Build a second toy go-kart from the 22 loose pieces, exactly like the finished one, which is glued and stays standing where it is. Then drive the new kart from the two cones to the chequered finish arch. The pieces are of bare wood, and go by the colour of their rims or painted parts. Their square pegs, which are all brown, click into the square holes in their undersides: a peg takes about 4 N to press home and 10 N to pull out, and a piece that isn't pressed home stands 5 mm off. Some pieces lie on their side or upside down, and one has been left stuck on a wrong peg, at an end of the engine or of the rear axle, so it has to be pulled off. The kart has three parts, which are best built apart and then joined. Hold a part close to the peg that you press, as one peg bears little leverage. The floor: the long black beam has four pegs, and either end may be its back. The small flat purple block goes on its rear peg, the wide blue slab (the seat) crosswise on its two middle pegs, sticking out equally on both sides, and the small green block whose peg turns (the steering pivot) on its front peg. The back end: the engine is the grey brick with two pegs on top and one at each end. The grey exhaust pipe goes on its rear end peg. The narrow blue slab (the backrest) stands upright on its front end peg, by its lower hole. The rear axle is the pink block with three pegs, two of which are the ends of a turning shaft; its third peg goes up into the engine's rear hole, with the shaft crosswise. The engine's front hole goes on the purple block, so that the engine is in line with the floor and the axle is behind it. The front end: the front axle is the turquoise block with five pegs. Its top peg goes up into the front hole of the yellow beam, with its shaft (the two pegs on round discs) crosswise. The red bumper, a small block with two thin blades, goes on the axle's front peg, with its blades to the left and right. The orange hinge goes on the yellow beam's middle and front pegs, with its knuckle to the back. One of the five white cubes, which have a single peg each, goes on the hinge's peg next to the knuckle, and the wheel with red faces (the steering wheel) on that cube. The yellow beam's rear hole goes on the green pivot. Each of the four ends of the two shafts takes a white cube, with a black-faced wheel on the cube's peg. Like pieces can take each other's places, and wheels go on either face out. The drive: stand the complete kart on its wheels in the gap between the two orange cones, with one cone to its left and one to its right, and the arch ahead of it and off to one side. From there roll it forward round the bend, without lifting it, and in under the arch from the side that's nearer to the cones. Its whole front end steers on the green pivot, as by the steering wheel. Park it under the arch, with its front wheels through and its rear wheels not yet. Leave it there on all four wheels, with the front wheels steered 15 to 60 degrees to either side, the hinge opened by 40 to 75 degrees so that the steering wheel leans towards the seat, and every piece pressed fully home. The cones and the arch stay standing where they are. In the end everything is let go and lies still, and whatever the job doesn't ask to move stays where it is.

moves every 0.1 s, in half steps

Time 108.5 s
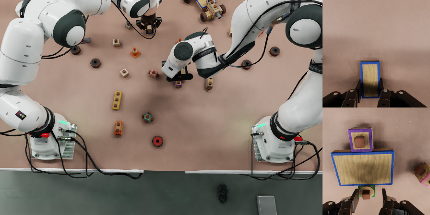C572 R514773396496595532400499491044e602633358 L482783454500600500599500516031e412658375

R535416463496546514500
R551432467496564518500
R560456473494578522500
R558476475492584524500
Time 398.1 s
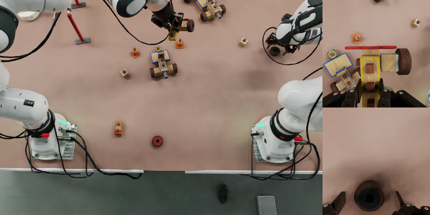C572 R651782421500600500588500453078e647625352 L512715406537593501591465477031e388621349

R500500500500500500460
R500500500500500500460
R500498500500500500460
R500498500500500500460
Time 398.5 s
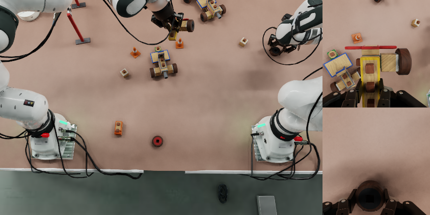C572 R651782421500600500588500453052e647624352 L512715406537593501591465477031e388621349

R500498500500500500460
hold
hold
hold
hold
R500502498
R500504498
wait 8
R500486500
R500468500
R494438500
R488408500498502500490
R454396501498506500490
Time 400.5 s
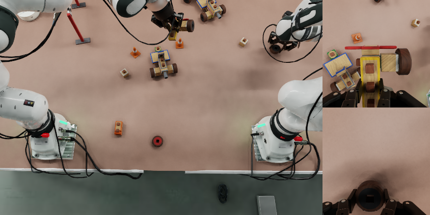C572 R650777423499600500587501452052e645623349 L512715406537593501591465477031e388621349

R422396501498508500490
R384404504500510500490
R356416505498514500490
R350424507498516500490
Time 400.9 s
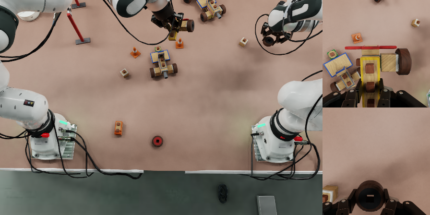C572 R633765426500600501585501447052e636618342 L512715406536593501591465477031e388621349

R354430509498518500490
R374436508498516500490
R390444508498516502490
R414460506498512502490
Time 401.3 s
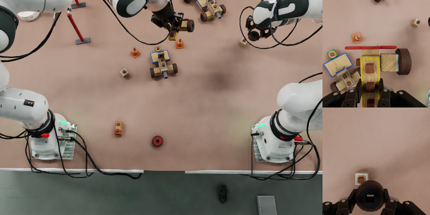C572 R613758429500600501581501441052e630617339 L512715406536593501591465477031e388621349

R430476503498510502490
R456504497496506502490
R474528494496504502490
R488538496
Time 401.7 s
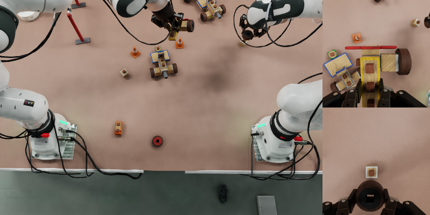C572 R607758429500600501579501439052e629618340 L512715406536593501591465477031e388621349

R492540498
R494530500
R498516502
R500504504
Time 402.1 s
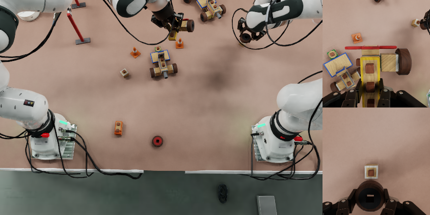C572 R606763429499600500579501438052e631619344 L512715406536593501591465477031e388621349

R500496506
R500494506
R500496504
hold
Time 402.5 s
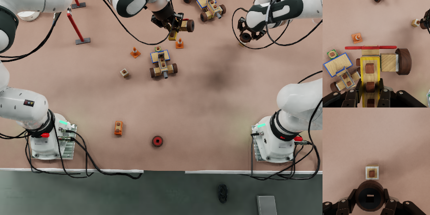C572 R606763429499600500579501438052e631619344 L512715406537593501591465477031e388621349

hold
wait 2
R508502508
R516506518
R523512528
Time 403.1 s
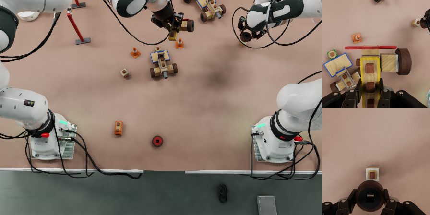C572 R607763431500600501579501439052e631619345 L512715406537593501591465477031e388621349

R529516531
R520528524
R510536514
R502536506
